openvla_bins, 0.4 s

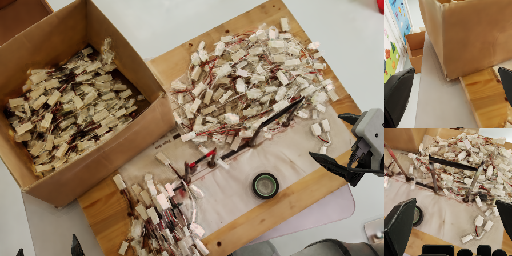R 232 15 729, -63 -30 72, 64 -73 25, 82. L -232 195 700, -24 -79 57, 97 -25 6, 82. Camera 873, 0 -29 -96

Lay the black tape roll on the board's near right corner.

114 149 148 122 134 103 222 128 128 128 128 128 128 255
